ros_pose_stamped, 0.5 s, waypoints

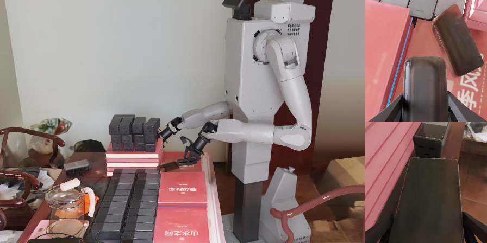R 488 -335 49, 82 -1 -57, -4 -100 -4, 74. L 403 52 108, 59 -6 -80, -11 -99 0, 47. Camera 1053 1762 996, -32 -88 -34, -94 34 0
right_pose: {position: {x: 0.4875, y: -0.3350, z: 0.0494}, orientation: {x: -0.886, y: 0.027, z: -0.462, w: 0.010}}
right_gripper: {position: 0.0745}
left_pose: {position: {x: 0.4030, y: 0.0516, z: 0.1079}, orientation: {x: 0.948, y: -0.050, z: 0.313, w: 0.016}}
left_gripper: {position: 0.0465}

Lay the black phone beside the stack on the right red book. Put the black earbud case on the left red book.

right_pose: {position: {x: 0.3492, y: -0.3015, z: 0.1019}, orientation: {x: -0.880, y: -0.067, z: -0.468, w: 0.054}}
right_gripper: {position: 0.0342}
left_pose: {position: {x: 0.4764, y: 0.2187, z: 0.1327}, orientation: {x: 0.944, y: -0.103, z: 0.310, w: 0.037}}
left_gripper: {position: 0.0020}
